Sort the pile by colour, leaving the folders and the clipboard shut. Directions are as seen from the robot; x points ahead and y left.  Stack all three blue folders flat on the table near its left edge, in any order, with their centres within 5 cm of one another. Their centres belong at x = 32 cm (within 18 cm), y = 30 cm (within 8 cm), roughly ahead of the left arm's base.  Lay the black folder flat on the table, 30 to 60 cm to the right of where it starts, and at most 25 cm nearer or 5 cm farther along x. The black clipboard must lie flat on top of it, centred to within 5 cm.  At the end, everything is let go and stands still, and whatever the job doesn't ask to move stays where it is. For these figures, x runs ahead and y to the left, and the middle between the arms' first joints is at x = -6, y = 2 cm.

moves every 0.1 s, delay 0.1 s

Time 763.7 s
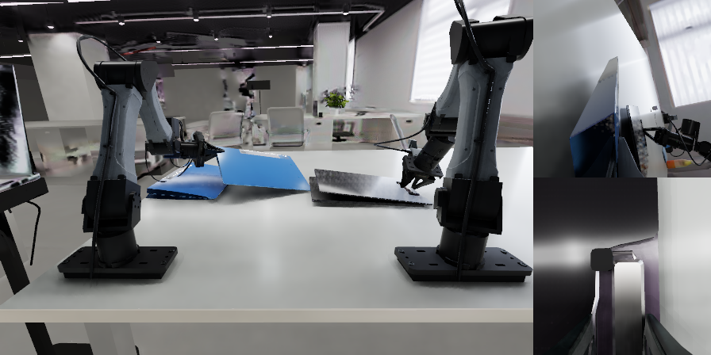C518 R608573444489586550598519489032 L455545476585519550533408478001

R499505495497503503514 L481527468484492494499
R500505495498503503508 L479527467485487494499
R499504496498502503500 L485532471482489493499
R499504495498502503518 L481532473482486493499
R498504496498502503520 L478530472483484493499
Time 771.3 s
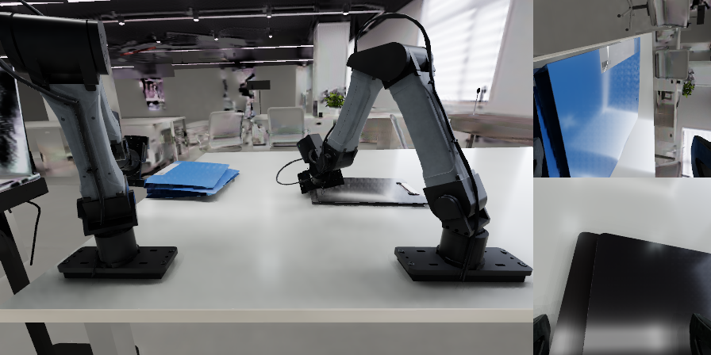C518 R544574459520548585597475491088 L405546437497541591510409541095

R543504494496496498500 L508456508500511521500
R538504492496497496500 L507465507501510520500
R539503491496497495500 L507467506501510521500
R540504490496497495500 L509468505499511522500
R536504490496497495500 L507469505500509520500
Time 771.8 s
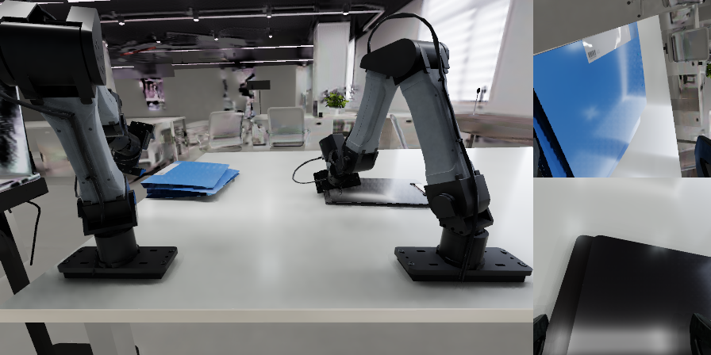C518 R556574459517548586597478493089 L408539437501549587528416547097

R539504490496498495500 L506466506501509522500
R541504489496497496500 L507468504499510523500
R536504489496497496500 L505470505500509520500
R539504489496498495500 L504467505501509521500
R540504488497497495500 L507468504499510522500
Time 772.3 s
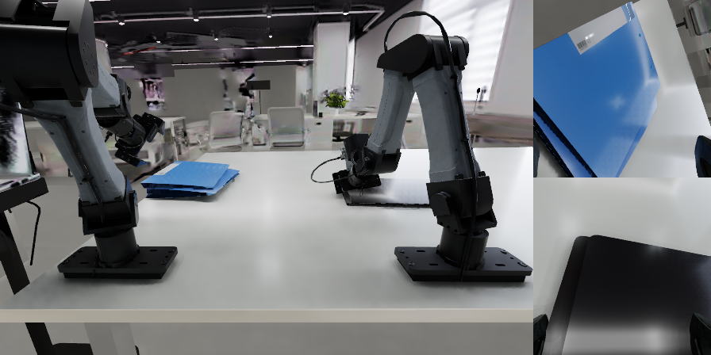C518 R571574457517549586597479493089 L412534438503556583550427548097

R535504489497497495500 L505470504500509520500
R538504488496498495500 L505469505500509521500
R539504487496497495500 L506472503497510522500
R535504488496498495500 L505475504498508519500
R538504487496498495500 L503474505499509520500
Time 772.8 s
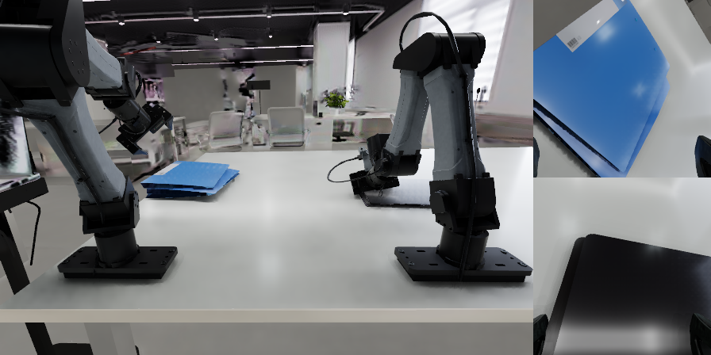C518 R586574454517548586597479493089 L417527438501563577571444544097

R539504487496497495500 L505475503497509521500
R535504487496498495500 L504477503498508518500
R537504486497498495500 L504474504498509519500
R538504486497498495500 L505475503496509521500
R535504487497498495500 L504476504498508518500
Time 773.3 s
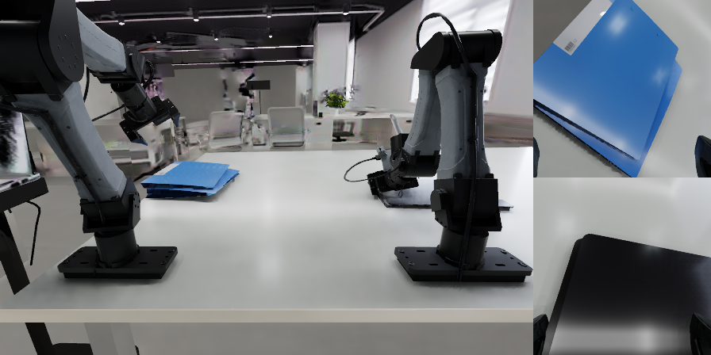C518 R597574452516548586598479494089 L420523438499570572583461540097

R536503487496499495500 L499480504501505513500
R538504486496498496500 L496485503502502509500
R535502488497499495500 L497488502502501506500
R539502489497499494500 L498487502502501504500
R541502489497499494500 L499487502503501504500
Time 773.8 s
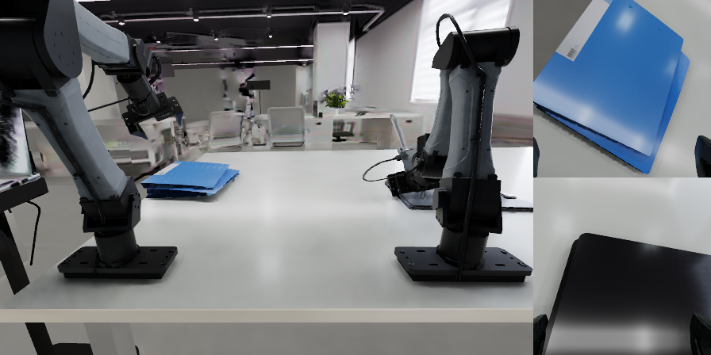C518 R610574449515549586598480494089 L421520439495571570589471536097

R538501491498499494500 L500489502503501503500
R541501491498500494500 L500494501
R542503491497499495500 L499495500
R538502492498500495500 L500496500
R541501491498500494500 L500497500
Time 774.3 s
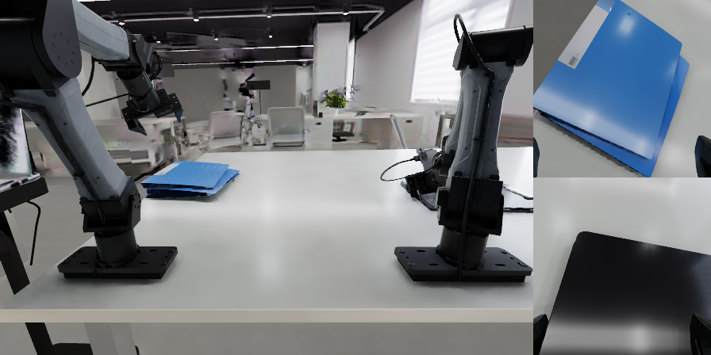C518 R624574446515549586598480495089 L421518439493570571590473535097

R543503491497499495500 L500497500
R539501492498500494500 L500498499
R526491494498501494500
R510482496498500494500
R506467492498501495500
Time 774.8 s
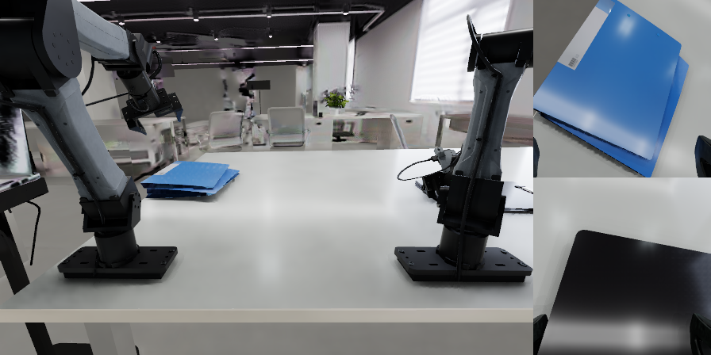C518 R634574444514551585598481496089 L421518439493570571590473535097

R504455489499501495500
R507444486502500496500
R509437484505499496500
R510436483505498498500
R507444493507496497500
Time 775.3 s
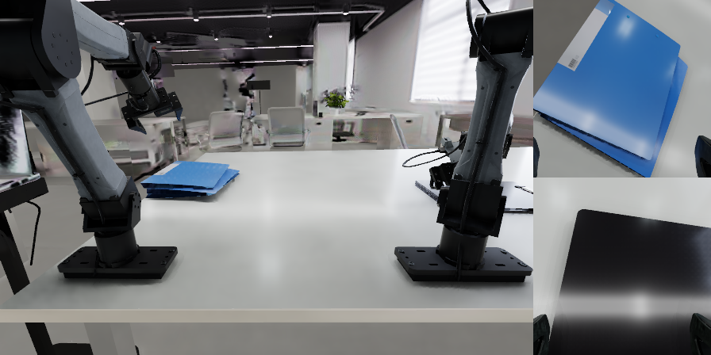C518 R633566431514565575599486493089 L421517439493569572590473534097

R508439497509495496500
R507437494508495497500
R508431489508496497500
R509435497511495494500
R508436496511495494506
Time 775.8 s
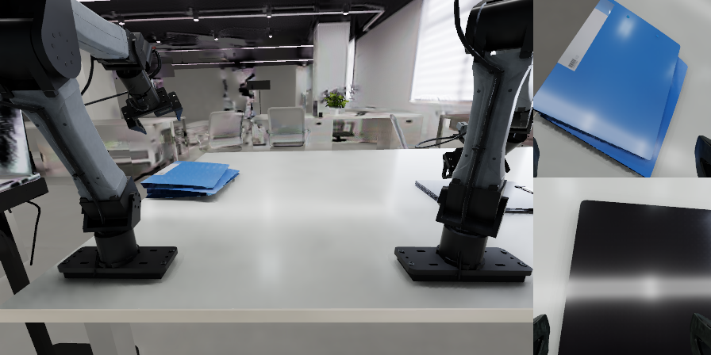C518 R635554423512568573599491492089 L421517439493569572590473534097

R505439490508495497506
R506433486507495497500
R508436495510495494500
R507437495510494493500
R504439489508495496500
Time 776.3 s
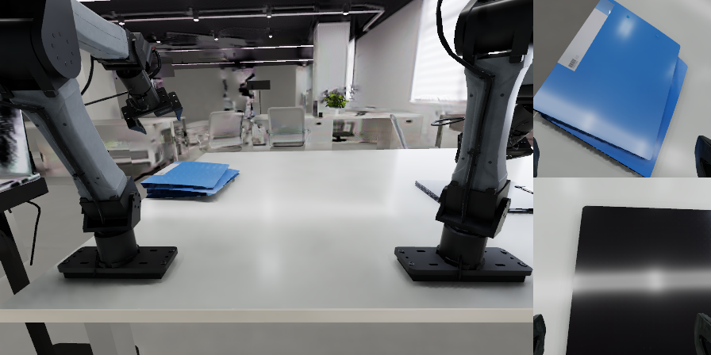C518 R636544415508571570600498491094 L421517439493569572590473534097

R505435486508495496500
R506438493510495493500
R505443495510494492500
R502449495509495493500
R503452495509495493500
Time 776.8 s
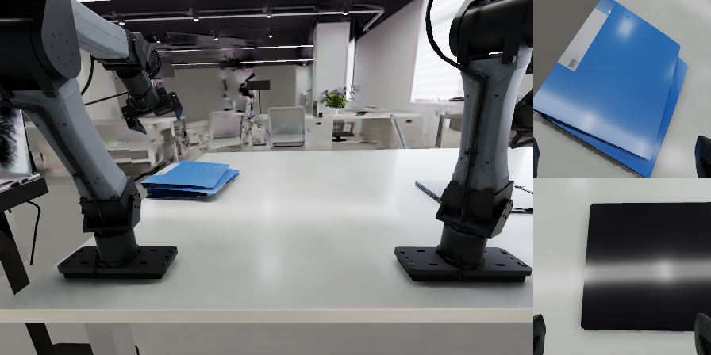C518 R637533408503574567600504491094 L421517439493569572590473534097

R503456497509496493500
R502459498508496494500
R502463500508496494500
R503465501508496494500
R502468501508496495500
